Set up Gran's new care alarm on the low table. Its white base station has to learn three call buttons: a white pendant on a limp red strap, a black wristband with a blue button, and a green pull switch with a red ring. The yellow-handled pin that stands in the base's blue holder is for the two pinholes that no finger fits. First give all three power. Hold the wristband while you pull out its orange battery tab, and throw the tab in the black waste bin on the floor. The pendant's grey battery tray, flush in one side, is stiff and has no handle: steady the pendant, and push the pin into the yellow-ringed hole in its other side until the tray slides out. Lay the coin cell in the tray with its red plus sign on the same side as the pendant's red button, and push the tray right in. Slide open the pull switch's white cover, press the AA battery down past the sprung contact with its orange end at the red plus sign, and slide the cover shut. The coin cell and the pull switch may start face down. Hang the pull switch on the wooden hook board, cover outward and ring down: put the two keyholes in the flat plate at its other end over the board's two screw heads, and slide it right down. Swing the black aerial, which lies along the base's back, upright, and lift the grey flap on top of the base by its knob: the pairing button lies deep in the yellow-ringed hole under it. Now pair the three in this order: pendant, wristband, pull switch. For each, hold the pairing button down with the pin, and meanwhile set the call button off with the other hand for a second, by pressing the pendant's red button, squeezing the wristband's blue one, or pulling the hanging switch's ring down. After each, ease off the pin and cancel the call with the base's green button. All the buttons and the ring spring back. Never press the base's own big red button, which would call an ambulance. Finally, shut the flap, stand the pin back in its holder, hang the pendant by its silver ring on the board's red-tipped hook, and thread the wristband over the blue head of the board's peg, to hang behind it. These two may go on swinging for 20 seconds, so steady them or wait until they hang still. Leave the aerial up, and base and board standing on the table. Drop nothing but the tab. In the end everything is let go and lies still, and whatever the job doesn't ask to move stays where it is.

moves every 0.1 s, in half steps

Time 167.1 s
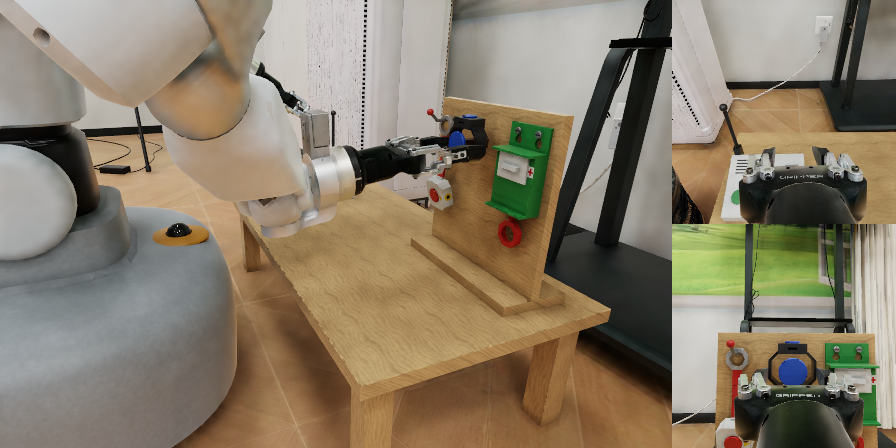C521 R549532413593487535535499406066e474493311 L492541509573557536544501410054e385444538

R509520502
R504522501e478526495
R501516502e477524492
R499510496
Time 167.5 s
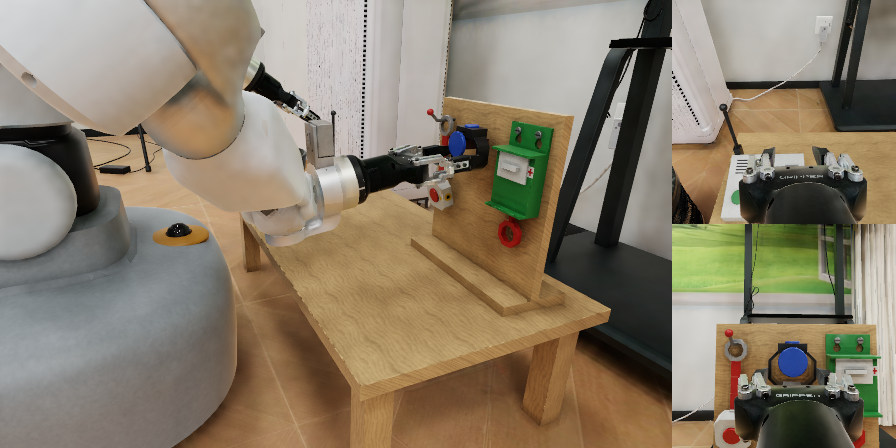C521 R550535413593487534535500406066e472497311 L492541509573557536544501410054e385444538

hold
hold
hold
R499502502498498501514
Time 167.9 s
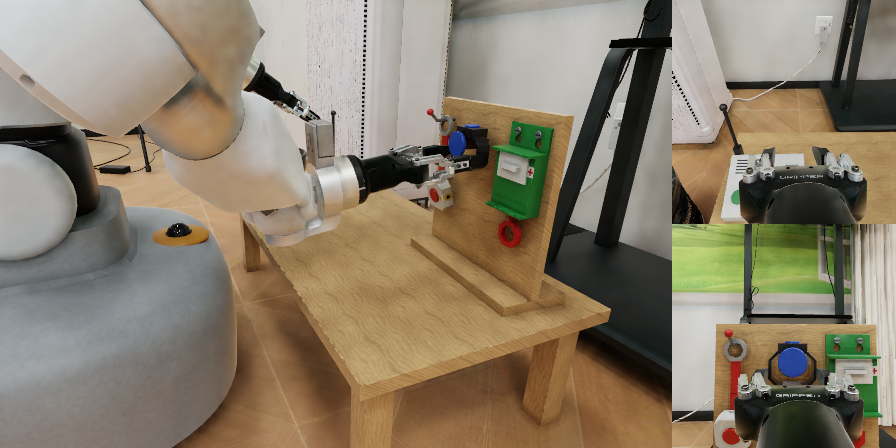C521 R550535413593487534535500406066e472497311 L492541509573557536544501410054e385444538

R498502501498498501514
R499502498500500500511
hold
hold
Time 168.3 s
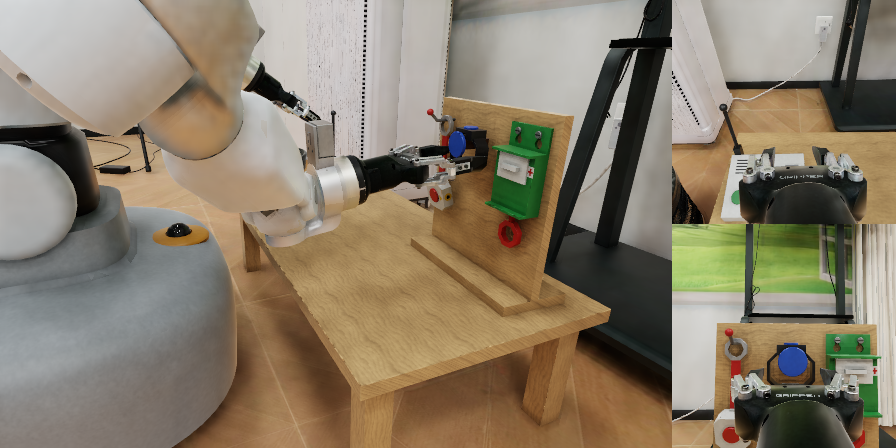C521 R550535413593487535535499406078e471496310 L492541509573557536544501410054e385444538

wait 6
R472500489499500502500
R445500479
R425500476496498509500
R424500477495498514500e455498446
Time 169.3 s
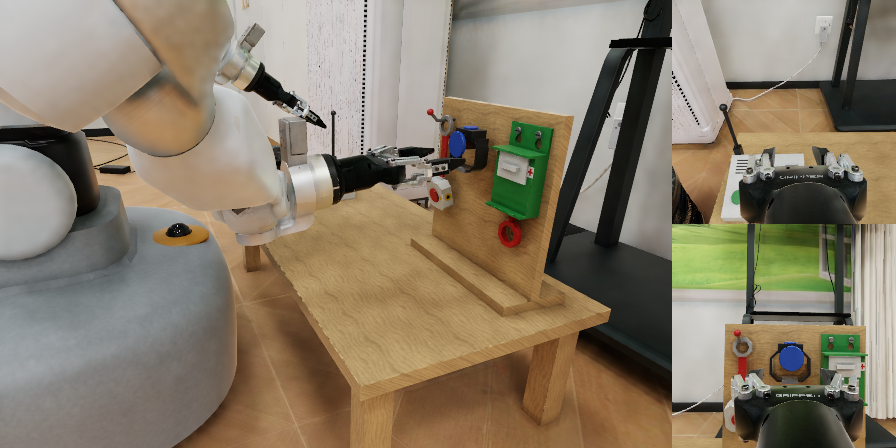C521 R542536410593490535535498406078e469495306 L492541509573557536544501410054e385444538

R419488474492498525500e451482432
R413486469489500538500
R410468472487500545500
R407462475486498547500
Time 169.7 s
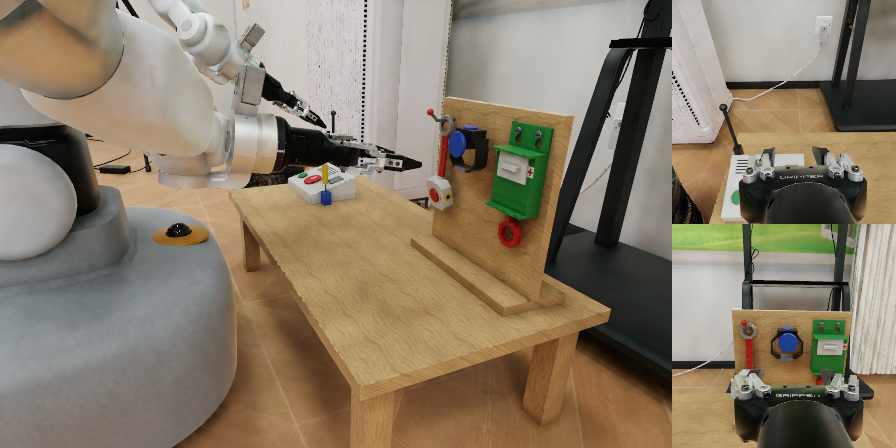C521 R523535402592522534535498406078e462487293 L492541509573557536544501410054e385444538

R442464491495498526500
R480472503502498506500e488490487
R501494502e493504496
hold
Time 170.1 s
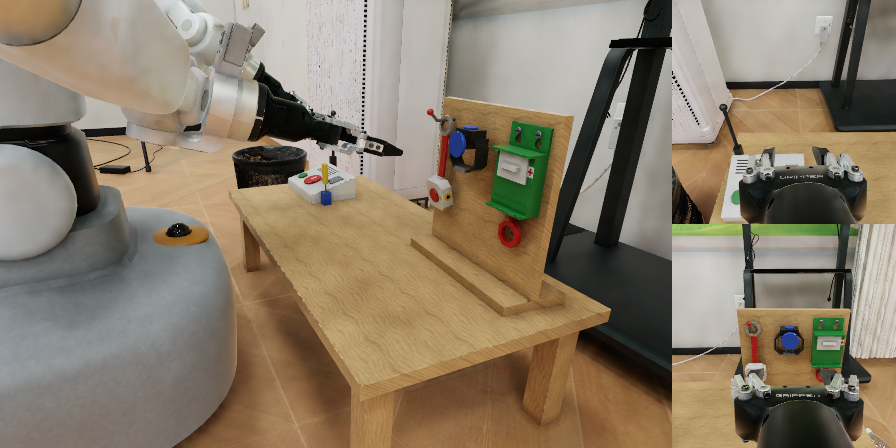C521 R518531402589529534535500406078e460483289 L492541509573557536544501410054e385444538

hold
hold
hold
hold
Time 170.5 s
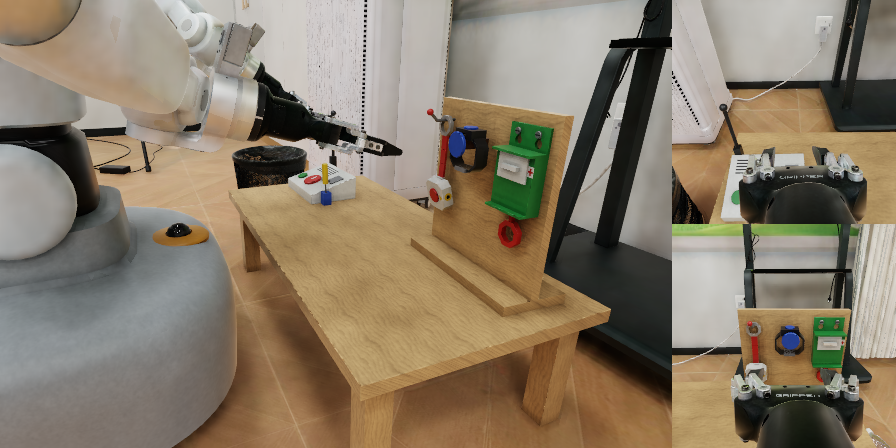C521 R518531402589529534536500407078e460483289 L492541509573557536544501410054e385444538

hold
hold
hold
hold
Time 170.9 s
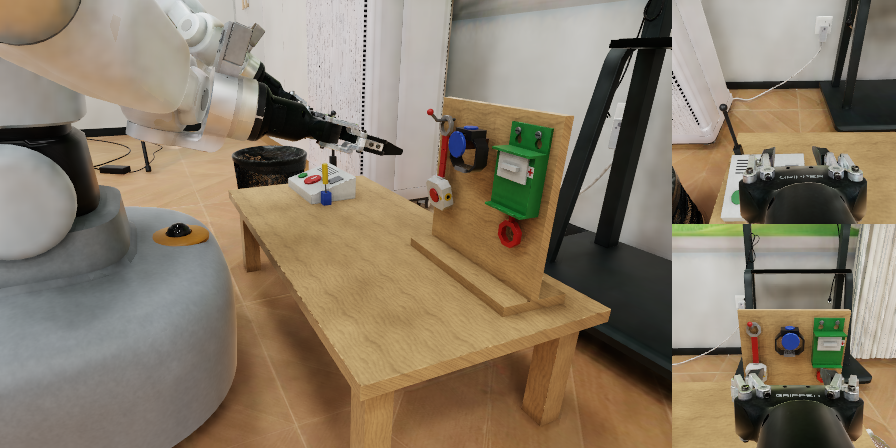C521 R518531402589529534536500407078e460483289 L492541509573557536544501410054e385444538

hold
hold
hold
hold
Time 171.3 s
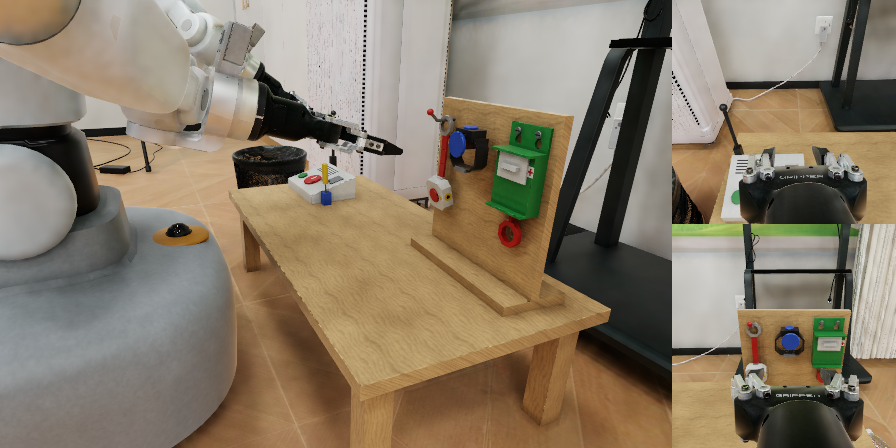C521 R518531402589529534536500407078e460483289 L492541509573557536544501410054e385444538

done
